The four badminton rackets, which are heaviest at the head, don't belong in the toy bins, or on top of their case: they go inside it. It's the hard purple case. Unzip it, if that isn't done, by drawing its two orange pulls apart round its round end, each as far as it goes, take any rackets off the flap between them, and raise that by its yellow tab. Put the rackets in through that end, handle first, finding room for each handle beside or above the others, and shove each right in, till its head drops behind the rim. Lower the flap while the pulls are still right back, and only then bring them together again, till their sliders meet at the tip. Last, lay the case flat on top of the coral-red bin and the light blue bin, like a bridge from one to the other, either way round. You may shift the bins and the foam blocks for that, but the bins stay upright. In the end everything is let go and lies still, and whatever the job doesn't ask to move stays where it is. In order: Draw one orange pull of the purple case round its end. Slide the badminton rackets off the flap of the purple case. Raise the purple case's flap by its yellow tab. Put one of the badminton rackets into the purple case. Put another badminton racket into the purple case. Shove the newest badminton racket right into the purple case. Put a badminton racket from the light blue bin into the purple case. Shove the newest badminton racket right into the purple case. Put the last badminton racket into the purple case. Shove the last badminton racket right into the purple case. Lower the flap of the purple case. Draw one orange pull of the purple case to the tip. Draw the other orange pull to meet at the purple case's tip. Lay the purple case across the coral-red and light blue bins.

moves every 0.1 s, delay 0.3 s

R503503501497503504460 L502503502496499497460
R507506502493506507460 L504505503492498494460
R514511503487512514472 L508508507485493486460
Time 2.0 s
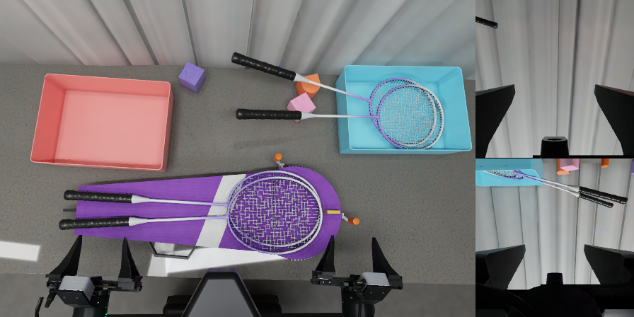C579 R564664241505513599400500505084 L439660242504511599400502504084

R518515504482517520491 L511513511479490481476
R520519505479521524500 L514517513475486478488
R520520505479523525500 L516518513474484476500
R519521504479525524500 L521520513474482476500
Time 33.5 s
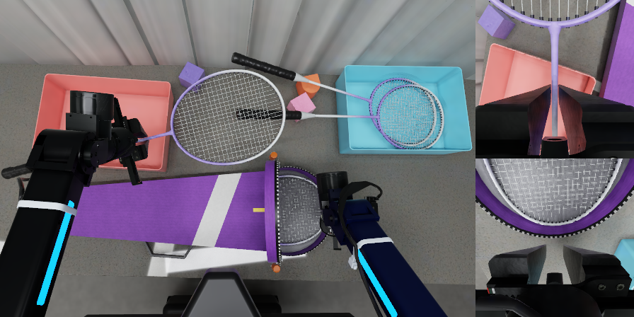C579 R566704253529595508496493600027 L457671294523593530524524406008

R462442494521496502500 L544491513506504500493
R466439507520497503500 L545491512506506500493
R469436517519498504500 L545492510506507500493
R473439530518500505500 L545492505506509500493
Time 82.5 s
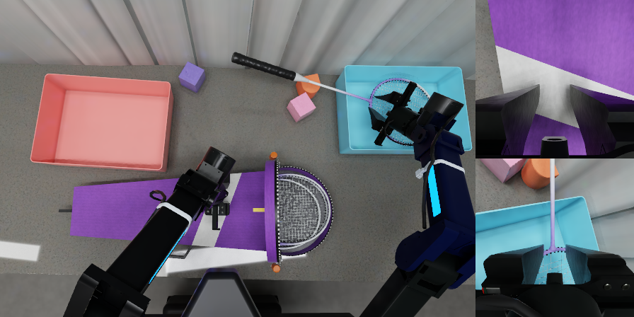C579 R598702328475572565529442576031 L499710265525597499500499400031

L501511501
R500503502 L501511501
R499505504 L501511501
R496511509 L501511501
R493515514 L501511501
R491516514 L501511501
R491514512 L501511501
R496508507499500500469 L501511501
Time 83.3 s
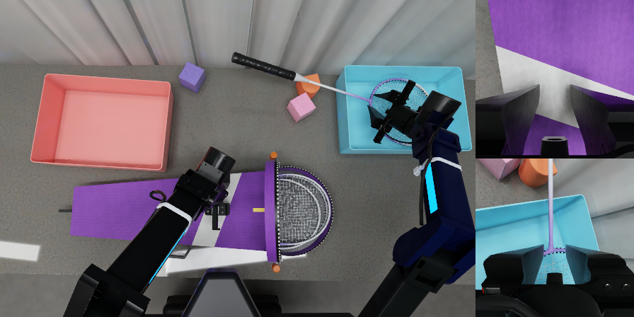C579 R598705331474571566529441575031 L499710265525597499500499400031

R499503502499501500469 L501511501
R500502499499501500483 L501511501
R500501500499501499493 L501511501
R500499500499500498493 L501511501
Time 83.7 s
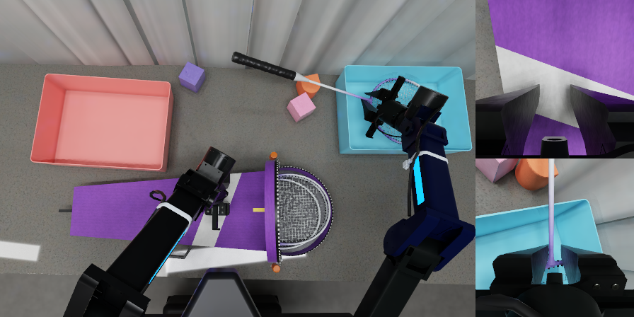C579 R595709335473571565529441576008 L499710265525597499500499400031

R499498499499501498493 L501511501
R495489500498500493493 L501511501
R492480501498500488493 L501511501
R490472500498500485493 L501511501
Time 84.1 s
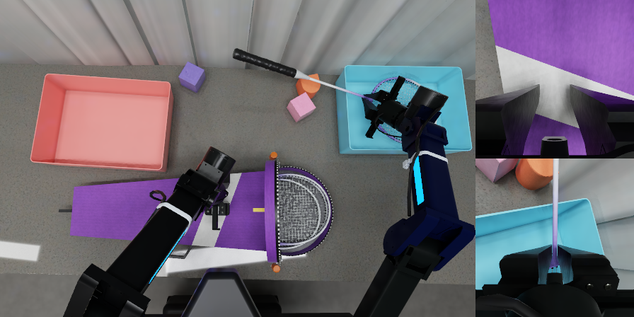C579 R596709334474571565529441576008 L499710265525597499500499400031

R492467500498500484493 L501511501
R508469488497500486493 L501511501
R522472477497499488493 L501511501
R541477462497499492493 L501511501
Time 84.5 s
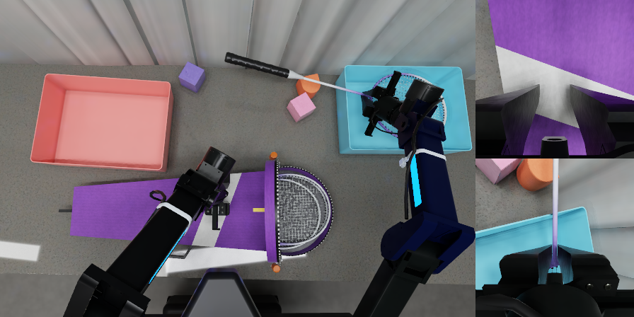C579 R592701335485576563520440578008 L499710265525597499500499400031

R553481453497499494493 L501511501
R555488448496499496493 L501511501
R552493447497498497493 L501511501
R548498446498498498493 L501511501
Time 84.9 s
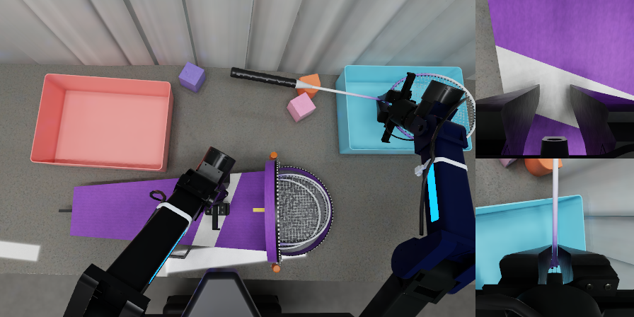C579 R605693322492580559513442580008 L499710265525597499500499400031

R547499446499498498493 L501511501
R545500444500497497493 L501511501
R542501442500496496493 L501511501
R534506439500494495493 L501511501
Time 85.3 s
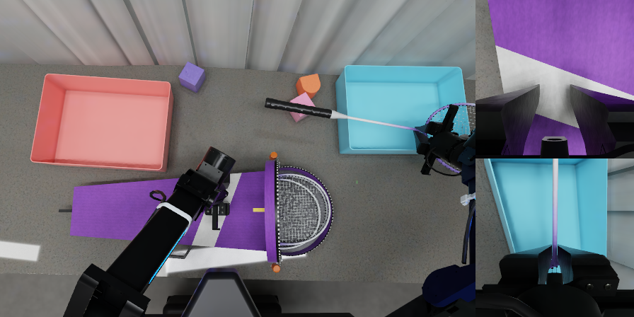C579 R623693304494583556513445583008 L499710265525597499500499400031

R529510438500493494493 L501511501
R519516439501490493493 L501511501
R514520441501488492493 L501511501
R507516457502489493493 L501511501
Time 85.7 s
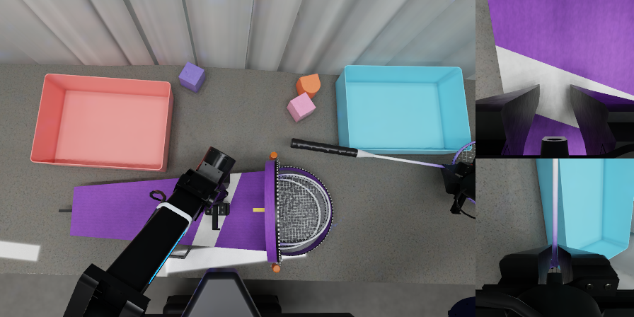C579 R640698276495584553509447584008 L499710265525597499500499400031

R503510472502491494493 L501511501
R500500491503494496493 L501511501
R500495500503496497493 L501511501
R500493503503498498493 L501511501
